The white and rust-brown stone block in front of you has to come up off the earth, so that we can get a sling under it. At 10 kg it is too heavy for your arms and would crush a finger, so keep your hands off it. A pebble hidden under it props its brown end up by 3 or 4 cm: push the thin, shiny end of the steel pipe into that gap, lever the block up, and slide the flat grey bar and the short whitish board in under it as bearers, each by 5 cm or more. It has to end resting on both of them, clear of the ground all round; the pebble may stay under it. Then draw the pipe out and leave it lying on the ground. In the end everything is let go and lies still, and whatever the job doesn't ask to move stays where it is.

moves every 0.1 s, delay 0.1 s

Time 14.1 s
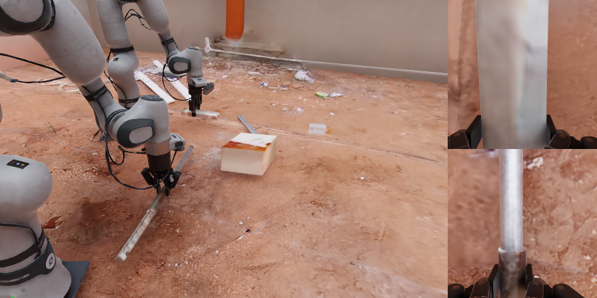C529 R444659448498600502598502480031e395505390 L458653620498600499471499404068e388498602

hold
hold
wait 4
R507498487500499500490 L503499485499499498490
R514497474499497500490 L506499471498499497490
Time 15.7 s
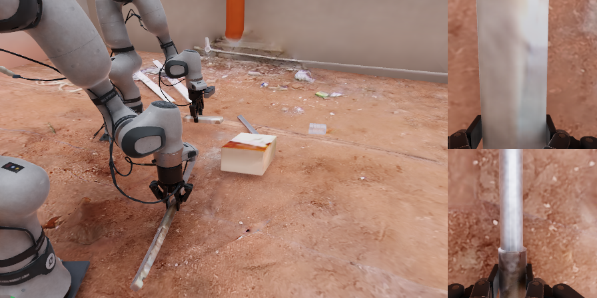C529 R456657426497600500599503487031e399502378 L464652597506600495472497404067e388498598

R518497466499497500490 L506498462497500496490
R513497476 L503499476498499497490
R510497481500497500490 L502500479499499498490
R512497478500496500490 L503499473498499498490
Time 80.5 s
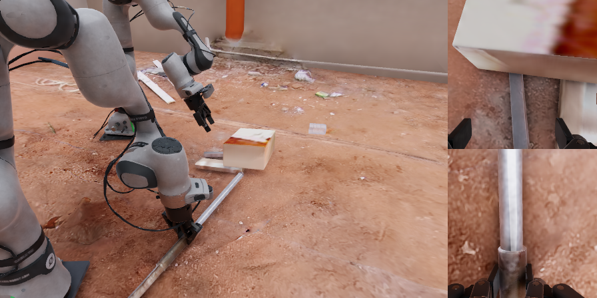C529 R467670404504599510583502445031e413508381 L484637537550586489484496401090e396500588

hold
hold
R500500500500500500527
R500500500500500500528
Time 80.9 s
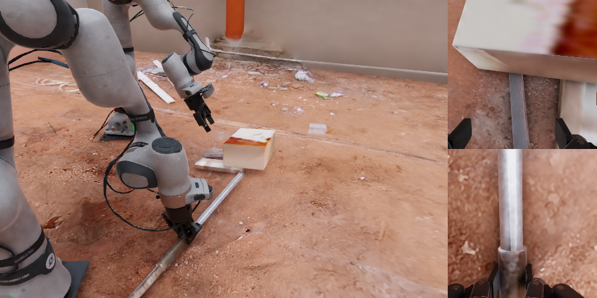C529 R467670404504599510583502445031e413508381 L484637537550586489484496401090e396500588

R500500500500500500528
R497501500500500501520
R497502500500500501510
hold
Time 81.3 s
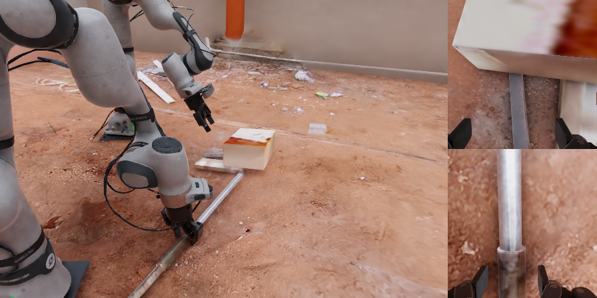C529 R467670404504599510583502444058e413508381 L484637537550586489484496401090e396500588

hold
hold
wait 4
R501479500500500500531
R501459500500500500531
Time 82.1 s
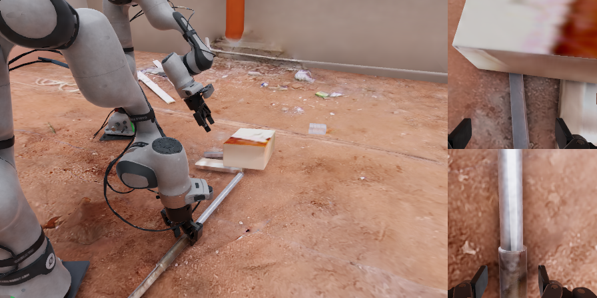C529 R468669404504599510583502444060e411507379 L484637537550586489484496401090e396500588

R500445503500500500528
R502450502500500500518
R509455502499500501509
R510454505
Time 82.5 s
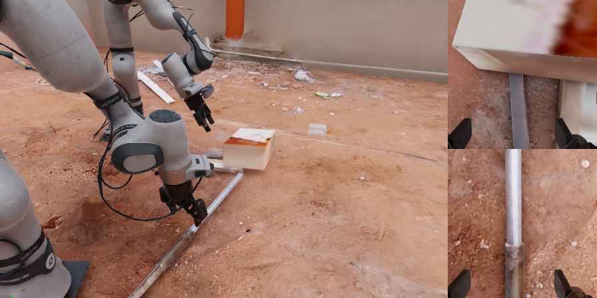C529 R470649406505599511583502445089e397500364 L484637537550586489484496401090e396500588

R505472503
R500493500
R498507499
R500503500
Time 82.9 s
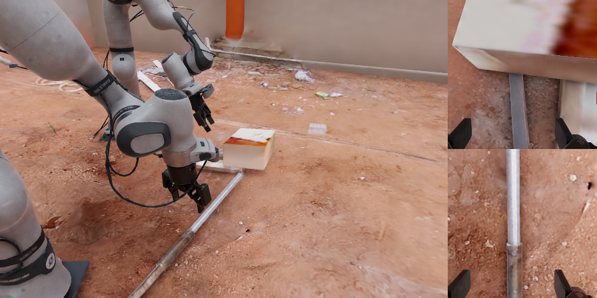C529 R472640407504599510583503445089e391498357 L484637537550586489484496401090e396500588

hold
hold
hold
hold
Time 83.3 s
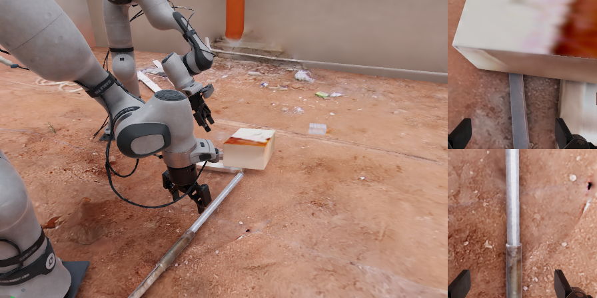C529 R472640407504599510583502445089e391498357 L484637537550586489484496401090e396500588

hold
hold
hold
hold
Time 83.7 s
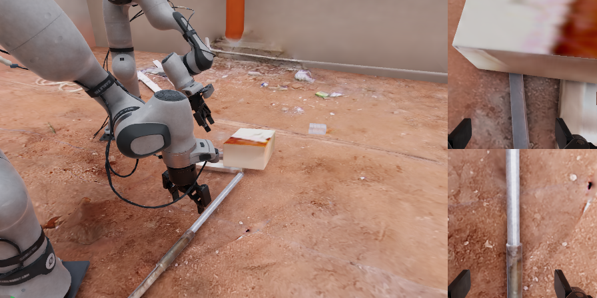C529 R472640407504599510583503445089e391498357 L484637537550586489484496401090e396500588

hold
hold
hold
hold
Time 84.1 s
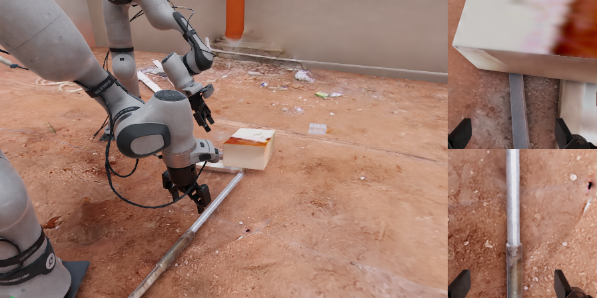C529 R472640407504599510583503445089e391498357 L484637537550586489484496401090e396500588

hold
hold
hold
hold
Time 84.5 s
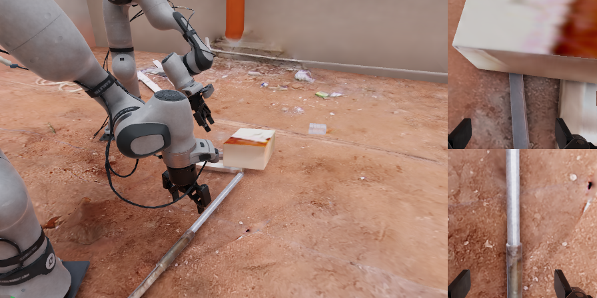C529 R472640407504599510583503445089e391498357 L484637537550586489484496401090e396500588

done
